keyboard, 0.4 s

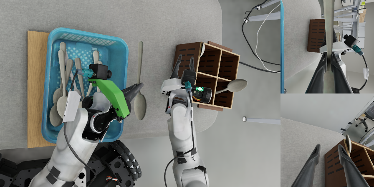R 453 567 60, 34 20 92, 86 -46 -21, 30. L 272 518 -9, 84 27 47, 31 -95 0, 7. Camera 716, 48 88 -5, 88 -48 0

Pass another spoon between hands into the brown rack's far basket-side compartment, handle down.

R> a78 r22 s65 i29 q18 j11 L> d27 r33 w2 k8 q6 l18 x7
